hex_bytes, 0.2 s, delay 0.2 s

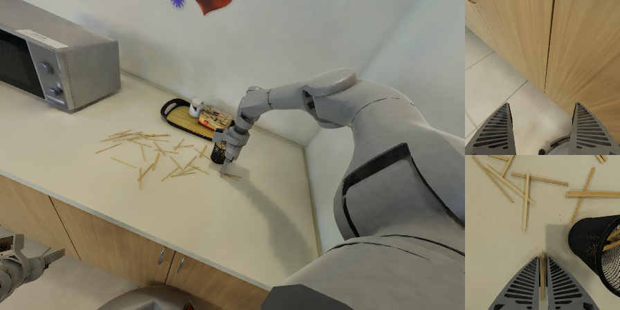R 159 616 625, 0 100 0, 21 0 98, 12. L -392 817 238, -23 85 48, 89 -1 45, 119. Base. Head -33 45. Camera 641, 21 62 76, 95 -32 0

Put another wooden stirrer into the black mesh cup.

8047F5819800800800E21800800800800800800028800800800800800
